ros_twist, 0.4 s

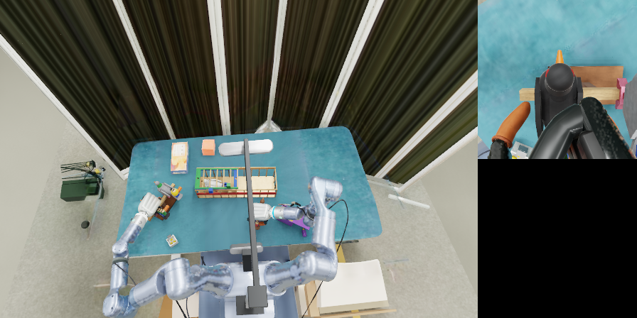R 261 -65 98, -55 19 -81, 33 94 -1, 15, tips -34 96 110, -57 109 137, -43 77 79, -57 76 66, -73 78 57. L 367 460 124, 11 13 -99, 85 -52 3, 65, tips 17 83 131, 33 143 143, 30 84 80, 44 81 69, 59 84 56. Camera -103 22 1354, 51 -1 -86, -6 -100 -2

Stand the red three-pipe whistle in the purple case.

right_twist: {linear: {x: 0.000, y: 0.001, z: 0.041}, angular: {x: 0.00, y: 0.00, z: 0.01}}
right_gripper: {position: 0.000}
right_thumb: {thumb_x: 0.000, thumb_y: 0.000, thumb_z: 0.000}
right_index: {index_x: 0.000, index_y: 0.000, index_z: 0.000}
right_middle: {middle_x: 0.000, middle_y: 0.000, middle_z: 0.000}
right_ring: {ring_x: 0.000, ring_y: 0.000, ring_z: 0.000}
right_little: {little_x: 0.000, little_y: 0.000, little_z: 0.000}
left_twist: {linear: {x: 0.000, y: 0.001, z: 0.001}, angular: {x: 0.00, y: 0.00, z: 0.00}}
left_gripper: {position: 0.071}
left_thumb: {thumb_x: 0.000, thumb_y: 0.000, thumb_z: 0.000}
left_index: {index_x: 0.000, index_y: 0.000, index_z: 0.000}
left_middle: {middle_x: 0.000, middle_y: 0.000, middle_z: 0.000}
left_ring: {ring_x: 0.000, ring_y: 0.000, ring_z: 0.000}
left_little: {little_x: 0.000, little_y: 0.000, little_z: 0.000}
